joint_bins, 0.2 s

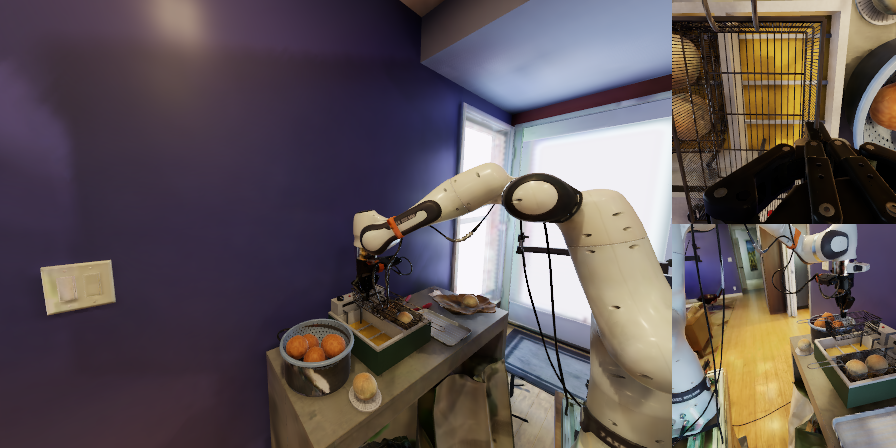R joints 4 18 2 -102 -5 121 19, 642 47 240, 2 -6 -100, 18 98 -6, 4. Camera 135 714 637, 70 -70 -12, -71 -71 -1

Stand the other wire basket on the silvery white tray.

116 117 122 113 130 134 111 1
